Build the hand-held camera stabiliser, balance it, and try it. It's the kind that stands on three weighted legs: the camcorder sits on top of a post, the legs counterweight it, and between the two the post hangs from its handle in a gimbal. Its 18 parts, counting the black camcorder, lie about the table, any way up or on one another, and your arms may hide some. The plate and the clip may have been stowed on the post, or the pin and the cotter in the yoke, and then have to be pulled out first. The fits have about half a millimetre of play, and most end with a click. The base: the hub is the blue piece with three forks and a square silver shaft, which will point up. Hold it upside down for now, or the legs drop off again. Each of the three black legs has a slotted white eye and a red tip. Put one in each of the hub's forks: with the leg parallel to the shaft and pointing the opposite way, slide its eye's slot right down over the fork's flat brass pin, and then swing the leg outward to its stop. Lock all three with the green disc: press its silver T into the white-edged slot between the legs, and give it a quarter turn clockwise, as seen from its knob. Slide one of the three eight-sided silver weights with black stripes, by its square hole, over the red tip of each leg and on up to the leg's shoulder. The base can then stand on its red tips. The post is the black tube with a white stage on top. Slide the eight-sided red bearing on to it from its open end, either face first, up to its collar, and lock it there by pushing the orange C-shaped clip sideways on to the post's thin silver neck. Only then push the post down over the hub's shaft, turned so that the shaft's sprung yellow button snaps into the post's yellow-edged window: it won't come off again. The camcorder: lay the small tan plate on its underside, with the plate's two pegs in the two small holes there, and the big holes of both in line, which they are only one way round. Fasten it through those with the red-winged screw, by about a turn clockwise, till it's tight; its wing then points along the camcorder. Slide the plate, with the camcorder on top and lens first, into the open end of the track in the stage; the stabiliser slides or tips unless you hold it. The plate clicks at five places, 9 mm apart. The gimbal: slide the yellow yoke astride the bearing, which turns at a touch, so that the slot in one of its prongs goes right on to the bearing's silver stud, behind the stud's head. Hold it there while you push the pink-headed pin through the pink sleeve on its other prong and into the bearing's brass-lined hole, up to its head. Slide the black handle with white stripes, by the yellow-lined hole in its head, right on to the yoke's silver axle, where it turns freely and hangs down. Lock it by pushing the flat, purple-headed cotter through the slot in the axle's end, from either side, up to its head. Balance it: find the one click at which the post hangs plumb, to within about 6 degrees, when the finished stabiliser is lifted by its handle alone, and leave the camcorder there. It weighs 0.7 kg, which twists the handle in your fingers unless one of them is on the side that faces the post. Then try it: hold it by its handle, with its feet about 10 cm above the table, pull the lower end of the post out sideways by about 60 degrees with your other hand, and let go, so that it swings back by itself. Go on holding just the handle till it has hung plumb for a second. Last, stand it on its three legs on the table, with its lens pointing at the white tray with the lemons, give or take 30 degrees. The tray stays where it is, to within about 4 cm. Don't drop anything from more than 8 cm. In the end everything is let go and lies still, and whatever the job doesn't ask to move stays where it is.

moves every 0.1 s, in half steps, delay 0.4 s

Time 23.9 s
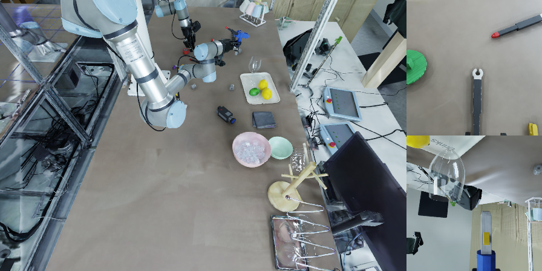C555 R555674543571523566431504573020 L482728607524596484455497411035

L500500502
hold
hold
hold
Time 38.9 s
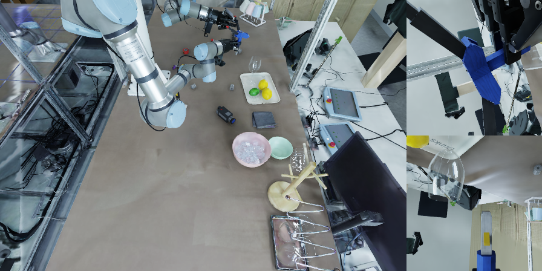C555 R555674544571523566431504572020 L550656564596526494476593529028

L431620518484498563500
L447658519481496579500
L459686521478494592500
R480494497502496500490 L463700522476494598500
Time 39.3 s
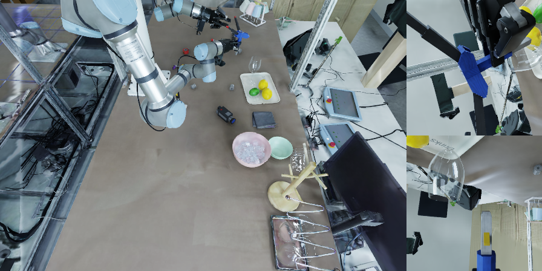C555 R555674544571523566431504572020 L538658566594534493469591527035

R459490493504492500490 L463710522474494602500
R429482487506486500490 L457712523475494604500
R405476482508482499490 L451710523473494606500
R386472477508478499490 L447706523475494606500
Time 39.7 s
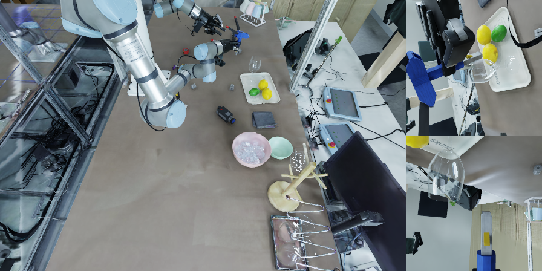C555 R554674543571523566431504572020 L532678567577562490440578519035

R374472474510474499490 L445700524475494604500
R368472472510472499490 L449680523476494596500
R364474469512472497490 L453658523479494585500
R364476467512470497490 L467612520484496561500
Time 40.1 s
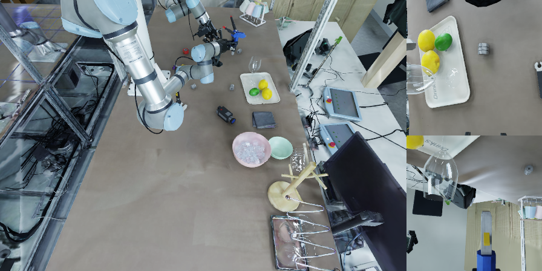C555 R546672542567521571427502569020 L527704570544588483412546511035

R361480465512470497490 L479570515491498541500
R361484465514468499490 L489536509495498522500
R361488463514468499490 L496516504497500510500
R363494461514466499490 L500508502
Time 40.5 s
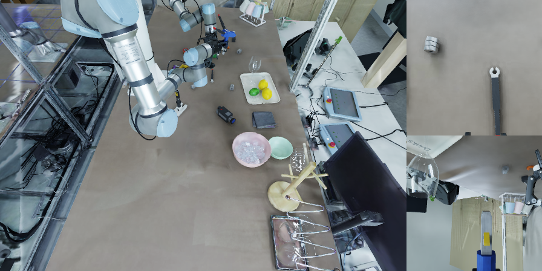C555 R530669538559518579420500560020 L521726572508596474401510506035

R363500459514466499490
R365506455514464499490
R365512453516462499490
R369520450516462499490
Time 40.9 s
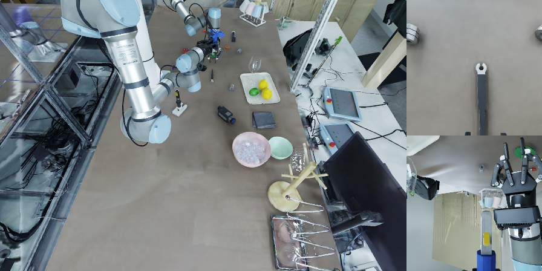C555 R514668534548513587413498549020 L519730573499596472400501505035

R373526450516460497490
R389536451514464497490
R403538454514466497490
R430530466510476499490
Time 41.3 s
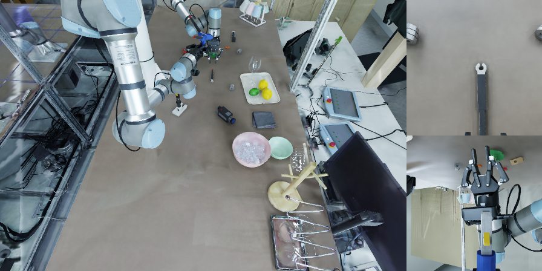C555 R498668528535508594406495535020 L519730573499596472400500505035

R454522477506484500490
R473512488504490500490
R488506493
R494504496
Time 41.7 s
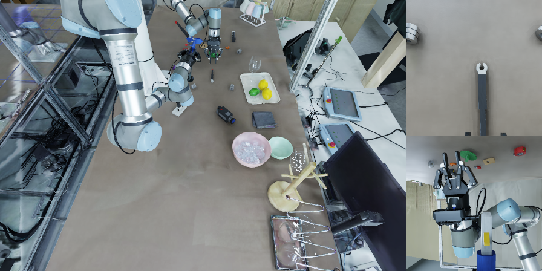C555 R485673523521502598402495521020 L519730573499596472400501505035

R496502498
hold
hold
hold
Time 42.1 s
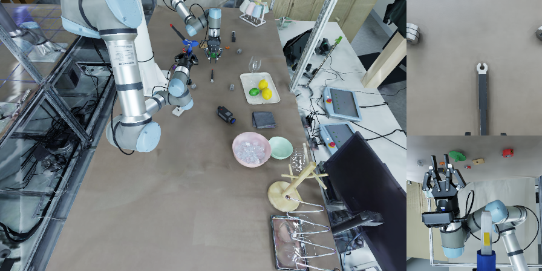C555 R482674521517500599402495517020 L519730573499596472400501505035

hold
hold
L499524482
L498548464500498502500
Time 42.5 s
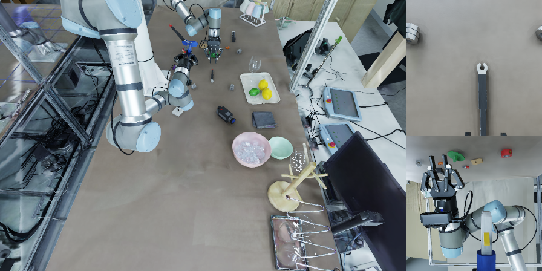C555 R482674521516500599401495516020 L519730573499596472400501505035

L499572450
L498584438
L498584444
L499580452
L500572464
L500568472
L501550480
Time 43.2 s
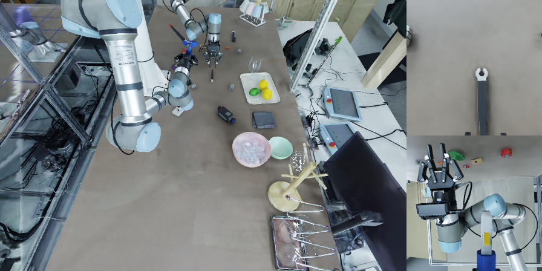C555 R482674521516500599401495516020 L519739567499596472400500505035

L501532488
L501518492
L502508496
L502504496
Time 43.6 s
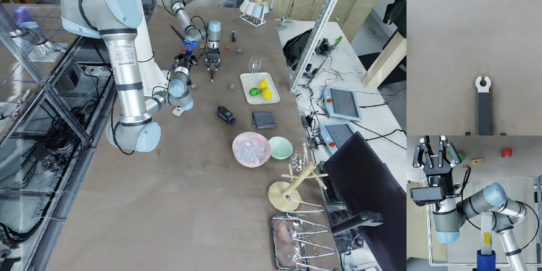C555 R482674521516500599401495516020 L518748563498596472400500505035

hold
hold
hold
hold
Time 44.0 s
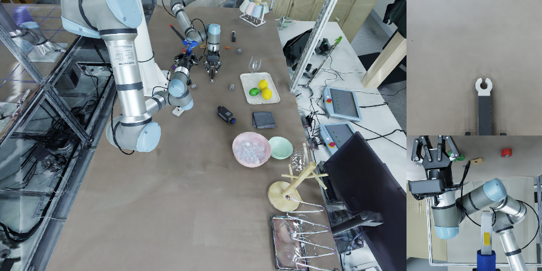C555 R482674521516500599401495516020 L518750562498596472400500505035

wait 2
L500500502500500500465
L500500502500500500465
L500500502500500500465
hold
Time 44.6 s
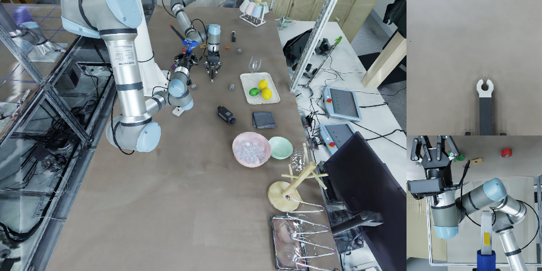C555 R482674521516500599401495516020 L519750562499596472400500504035

L500500502500500500472
L500500502500500500486
L500500502500500500487
L500500500500500500487
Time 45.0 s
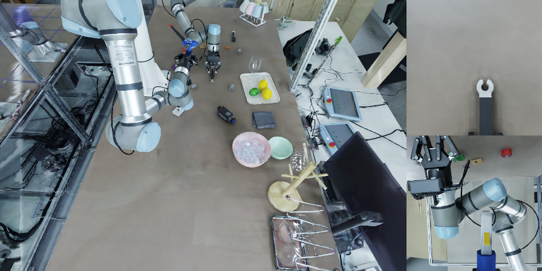C555 R482674521516500599401495516020 L519750562499596472400500504014

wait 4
L500474500
L500448500
L496406502501510490490
L492372507503520480490
L485340509505538460490
L479316511509554445490
L472302508510568431490
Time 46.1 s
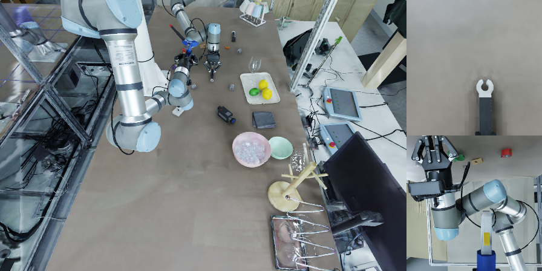C555 R482674521516500599401495516020 L518746562499596472400500505013

L466294504511578423490
L464288496513584415490
L461286488512588411490
L459288479514592407490
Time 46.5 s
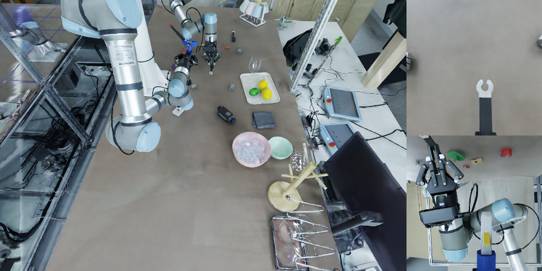C555 R482674521516500599401495516020 L517727563511596473404517522013

L458288471514594405490
L455294461514594405490
L455300451514596403490
L452310439514596403490
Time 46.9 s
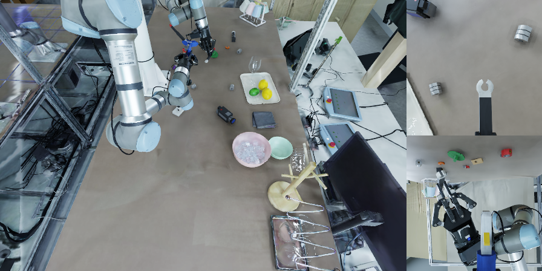C555 R482674521516500599401495516020 L512702562534589469429546554013

L451318431514596403490
L449330421512594403490
L448338413512594403490
L448348403512594403490
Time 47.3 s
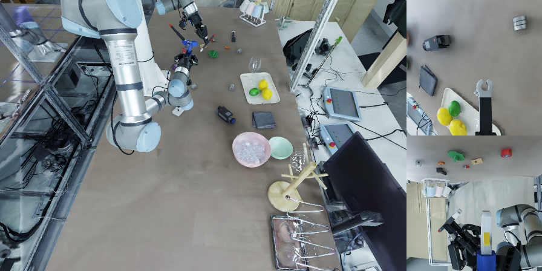C555 R482674521516500599401495516020 L507677556552573456479561576013

L445356393512594403490
L445368387512592405490
L444384381512590407490
L451404391509580417490
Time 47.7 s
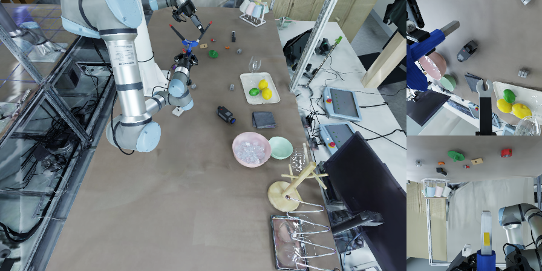C555 R482674521516500599401495516020 L501658546556554437535554577013

L457422399507570427490
L467454418504554444490
L476480435503540458490
L483506457502526474490
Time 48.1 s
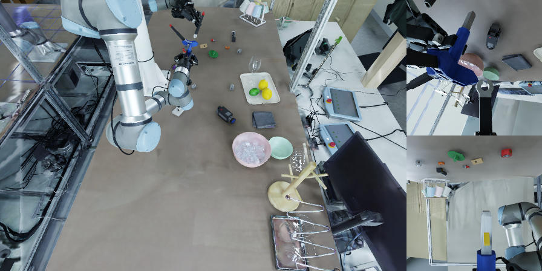C555 R482674521516500599401495516020 L495642533545538419578528556013

L490526475501514484490
L495526486501508492490
L497520492
L496514496
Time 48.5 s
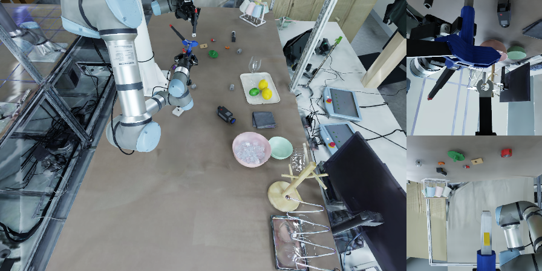C555 R482674521516500599401495516020 L491637523534531411592508538013

L498508498
L498506498
L498504498
hold
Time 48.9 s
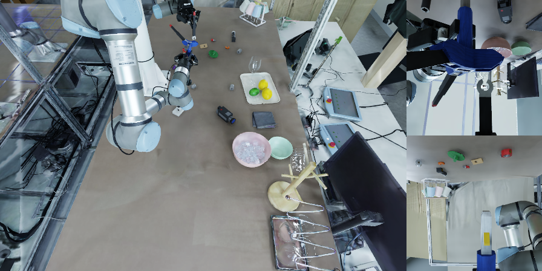C555 R482674521516500599401495516020 L490640522532530410594504535013

hold
hold
hold
hold
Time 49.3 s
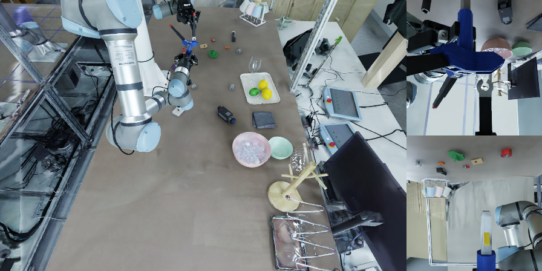C555 R482674521516500599401495516020 L490640522532530410594504535013

hold
L502500502
L502500502498500500490
L502502504496500500490
L502504504494500500490
L502506504494500500490
L502506504
L502506504
L502506502
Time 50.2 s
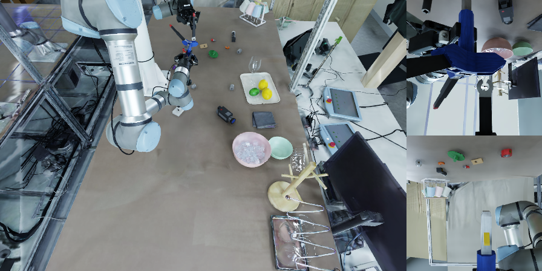C555 R482674521516500599401495516020 L490641522532529410594505535013

L502508502
L500508500
L500510500
L500512500
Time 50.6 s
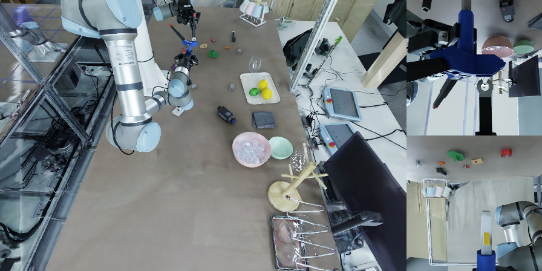C555 R482674521516500599401495516020 L490641522532527409594505534013

L500514500
L500516500
L498518500
L498522500
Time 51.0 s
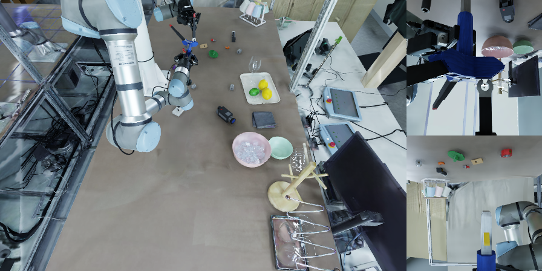C555 R482674521516500599401495516020 L490642522532527409594505535013

L498520500
L498520500
L498518500
L500516500
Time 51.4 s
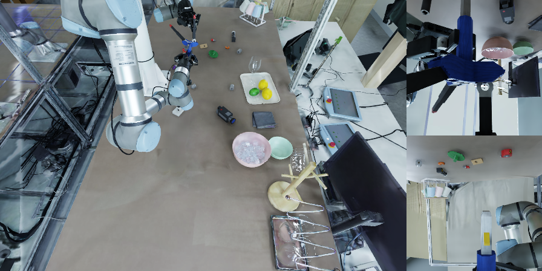C555 R482674521516500599401495516020 L490644522532527409594505535013

L500512498
L500510498
L500508500
L500506500
